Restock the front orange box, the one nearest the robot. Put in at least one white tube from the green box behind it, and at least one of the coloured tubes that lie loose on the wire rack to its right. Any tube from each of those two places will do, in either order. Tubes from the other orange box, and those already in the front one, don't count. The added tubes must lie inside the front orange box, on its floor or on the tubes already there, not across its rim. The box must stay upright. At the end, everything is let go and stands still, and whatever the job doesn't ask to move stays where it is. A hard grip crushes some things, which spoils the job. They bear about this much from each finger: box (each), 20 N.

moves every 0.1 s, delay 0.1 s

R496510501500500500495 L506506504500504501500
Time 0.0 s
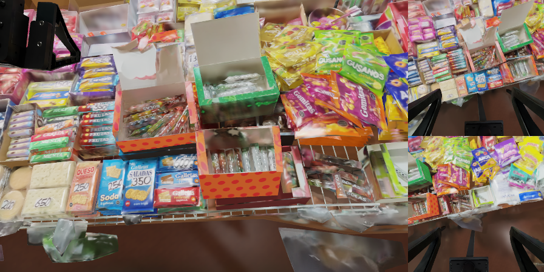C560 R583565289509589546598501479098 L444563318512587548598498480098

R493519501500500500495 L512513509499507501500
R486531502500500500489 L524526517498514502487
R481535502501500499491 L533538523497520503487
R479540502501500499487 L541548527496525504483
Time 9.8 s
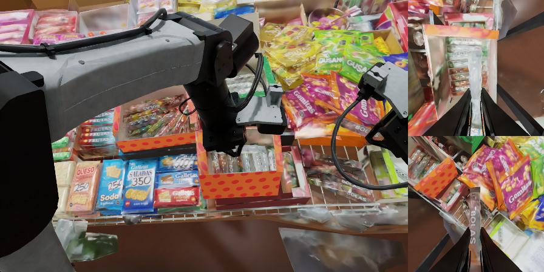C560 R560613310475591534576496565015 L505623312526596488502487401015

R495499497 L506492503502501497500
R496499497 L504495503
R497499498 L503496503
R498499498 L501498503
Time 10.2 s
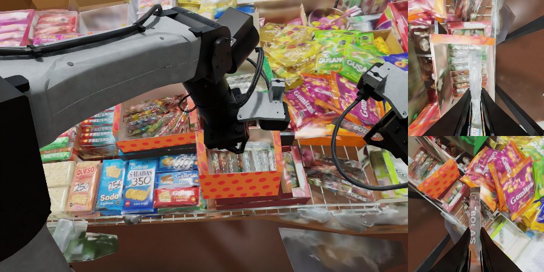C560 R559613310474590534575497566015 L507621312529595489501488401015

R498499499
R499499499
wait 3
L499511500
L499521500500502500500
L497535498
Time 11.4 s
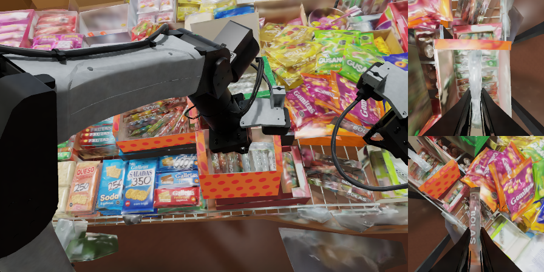C560 R559612310474590534575497566015 L509631315532594494499494400015

L491539490494500505500
L491530490495500504514
L491524490495500504508
L491519490495500504500
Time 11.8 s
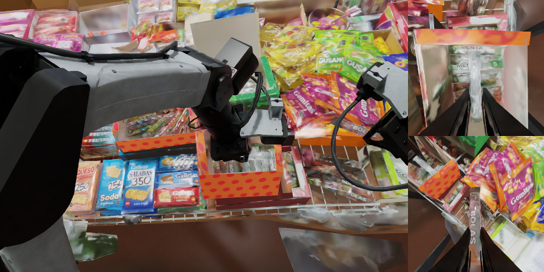C560 R559612310474590534575497566015 L509637315532595493499493400026

L492518491495500504500
L492518491495500504500
L492518491495500504500
L493515492496500503500
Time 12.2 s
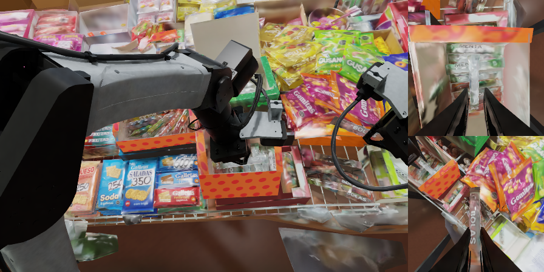C560 R559612310474590534575497566015 L508639314530595491499491400023

L495498496
L498482500
L500468504
L505455511503500498500
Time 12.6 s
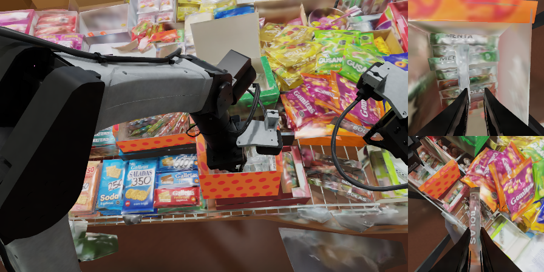C560 R559612310474590534575497566015 L505640310525596485499485401023

L505440513505500496500
L503431512506500495500
R489502501499495500500 L482429508507499494500
R478502503500489500500 L462433505507499494500
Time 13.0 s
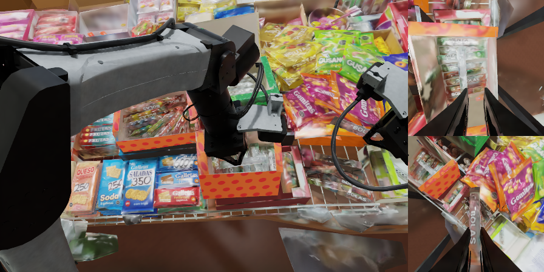C560 R558612310473590534575497566015 L504624310525596484499484401023

R462503507500481499500 L440444499506499495500
R452504511501475499500 L432456495506501496500
R444504516502471500500 L426466488504503497500
R442502519503469500500 L425470486504504498500
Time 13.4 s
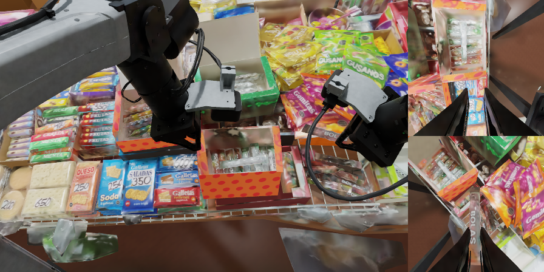C560 R543614310467591525557498582015 L481610309527595487503486401023

R441501519503468500500 L431472487505505497500
R441502519503468501500 L436474488506506497500
R442502519504468501500 L451480490505506498500
R443503519504469501500 L464484493505506499500
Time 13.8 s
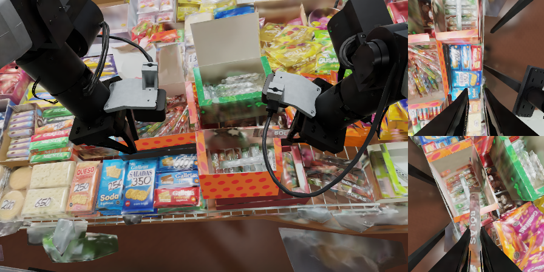C560 R523615314460591514527497596015 L459603305529595487504486401023

R453502516504474501500 L481489496505506499500
R464502514503479501500 L490490499505504500500
R480502512503488501500 L495490499504503500500
R490501511503493502500 L496490499504501501500
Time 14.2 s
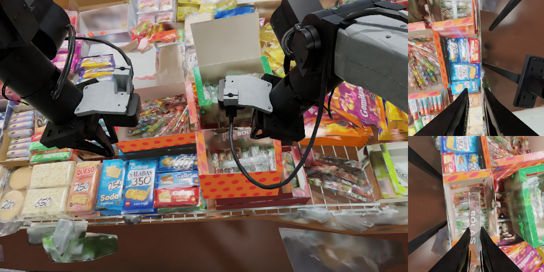C560 R510615316458591506504496600015 L455602304530595486499486401023

R495502509502496501500 L496491500504500501500
R496502508 L497491501504499501500
R497502509 L497492501503499501500
R497502509 L497494501
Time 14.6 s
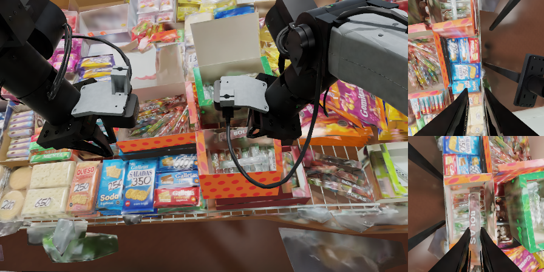C560 R510615317458591506502495600015 L455600304530595489498489401023

R498502506 L498497501
R498501504
R499500502
hold
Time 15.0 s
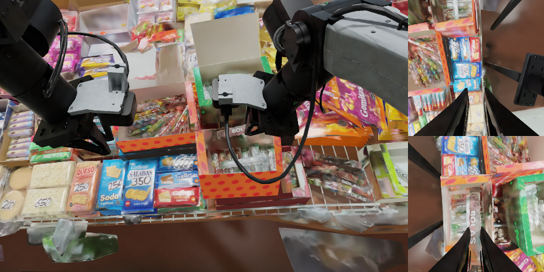C560 R509616318457590505500494600015 L454600304529595490499489401023

hold
hold
R499510501499499500500
R498519503499498500500
R497529503
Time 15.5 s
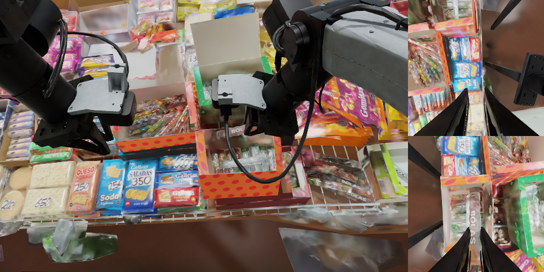C560 R509618319457590504500495600015 L454600304529595490499490401023

R497535501
R498540494
R499546488496499499500
R499544487496499499500
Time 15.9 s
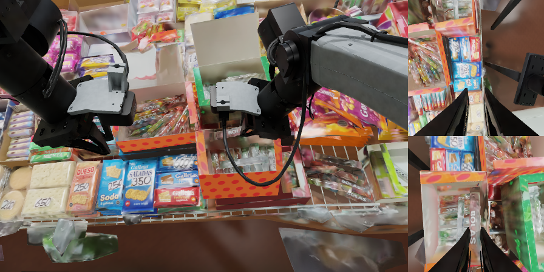C560 R507627322456590507499491600015 L454600304529595490499490401023

R500540487496500499500
R501534487496500499500
R501530487496500499500
R501522488496500499514
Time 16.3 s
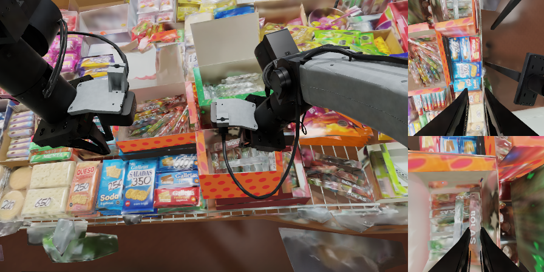C560 R507636322456589507498492600015 L454600304529595490499490401023

R502516488496500499508
R501511489497500499500
R501510489497500499500
R502510489497500499500
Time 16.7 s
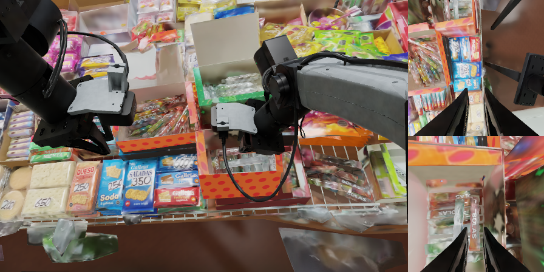C560 R507637321456590506498492600023 L454600304529595490499490401023

R502510489497500499500
R501508491
R501495495
R500484497
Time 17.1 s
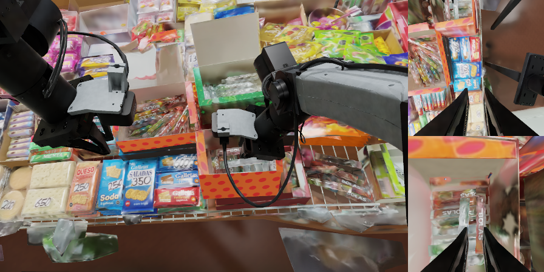C560 R507640319456590504498494600023 L454600304529595490499490401023

R501472498
R500460501
R499446509505501501500
R498434516509501502500
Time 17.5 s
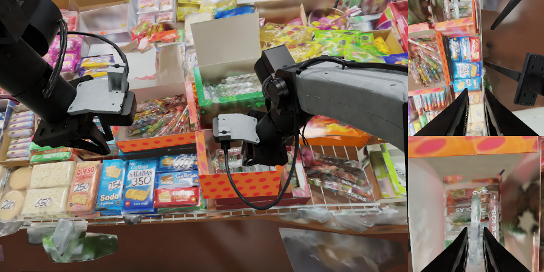C560 R508637314458591496498503600023 L454600304529595490499490401023

R505425515510501502500
R512422512509501502500
R524428510509501502500
R535436510510501502500
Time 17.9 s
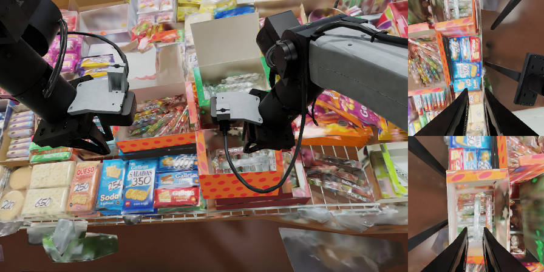C560 R510619314458591497497502600023 L454600304529595490499490401023

R536449509509501502500
R529458508509499502500
R516468507509498502500
R509473507508499502500
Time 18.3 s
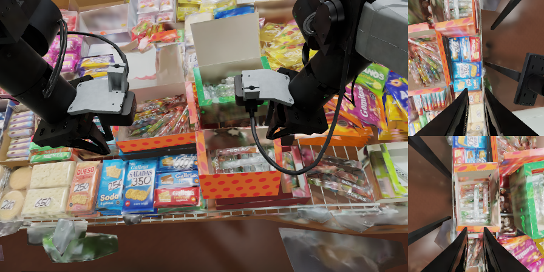C560 R519611314458591498498501600023 L454600304529595490499490401023

R506476507507500502500
R506476507507500501500
R506476507507501501500
R506477508507501501500
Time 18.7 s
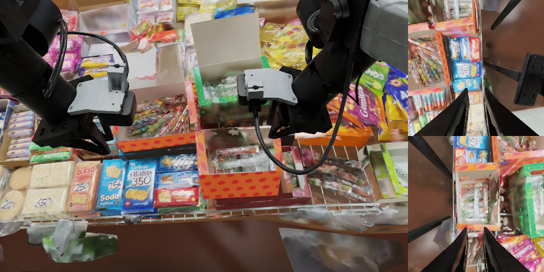C560 R519610314458591499497500600023 L454600304529595490499490401023

R505481506506501501500
R503488504504500501500
R501496501
hold
